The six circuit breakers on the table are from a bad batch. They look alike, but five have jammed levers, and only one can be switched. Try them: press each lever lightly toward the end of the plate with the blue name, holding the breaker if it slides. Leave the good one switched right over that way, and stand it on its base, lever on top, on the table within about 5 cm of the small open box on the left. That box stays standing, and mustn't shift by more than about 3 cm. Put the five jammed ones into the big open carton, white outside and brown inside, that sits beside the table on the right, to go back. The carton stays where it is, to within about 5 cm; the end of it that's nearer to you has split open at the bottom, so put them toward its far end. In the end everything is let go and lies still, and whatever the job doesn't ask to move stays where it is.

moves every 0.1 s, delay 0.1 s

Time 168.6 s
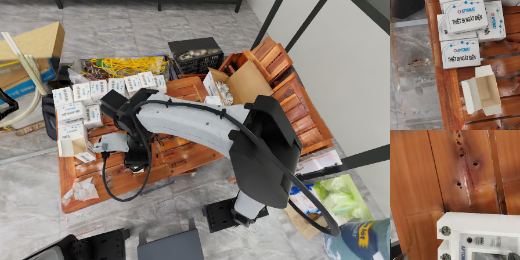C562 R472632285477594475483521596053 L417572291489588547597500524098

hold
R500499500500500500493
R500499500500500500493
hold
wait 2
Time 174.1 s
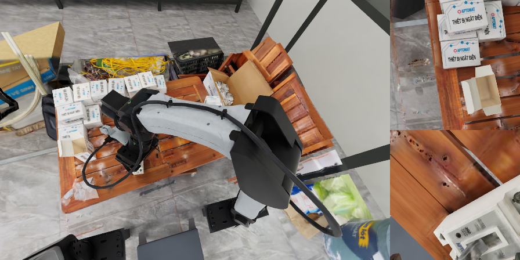C562 R473632285477594475558534574060 L417572291489588547597500524098

R500500500482574480500
R500503501493555485500
R499505503504536489500
R500507505514521492500
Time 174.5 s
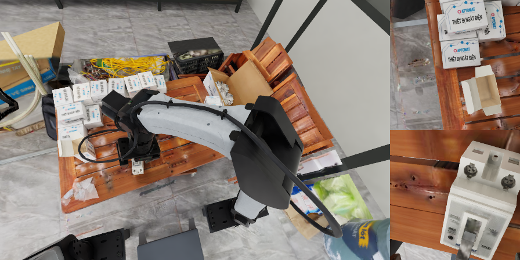C562 R472633285477595478592528526060 L417572291489588547597500524098

R500508505520514493500
R502509507522511492500
R503509509524510492500
R503509511525509492500
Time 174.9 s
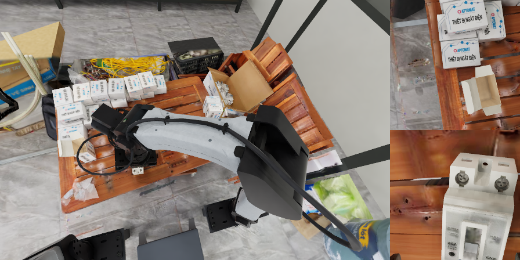C562 R471636285481598497596519522060 L417572291489588547597500524098

R504508512526508492500
R504504512520507494500
R504504512520507495500
R502505512521507495500
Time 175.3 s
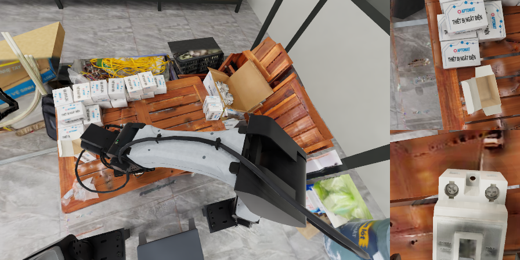C562 R472638286487598516597510521060 L417572291489588547597500524098

R502506509520506495500
R502506509519506495500
R504506509514506495500
R504506508509505496500
